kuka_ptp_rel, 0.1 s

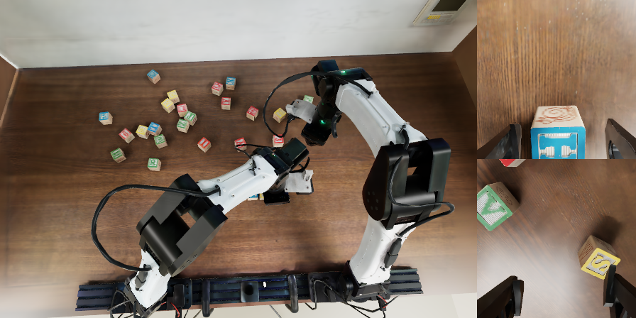R joints 6 120 98 -68 1 -49, 406 -210 90, 0 -1 -100, 83 -56 0, 61. L joints -51 122 83 -41 8 39, 254 -96 25, -2 -23 -97, -100 -3 2, 58. Camera 70 25 794, 36 -1 -93, -4 -100 0

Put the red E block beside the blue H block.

R: PTP_REL {A1 0.42, A2 0.73, A3 1.57, A4 0.01, A5 -0.65, A6 0.55}
R: GRIP(62.0)
L: PTP_REL {A1 0.19, A2 -0.54, A3 0.67, A4 -1.92, A5 -0.09, A6 0.18}
L: GRIP(57.8)
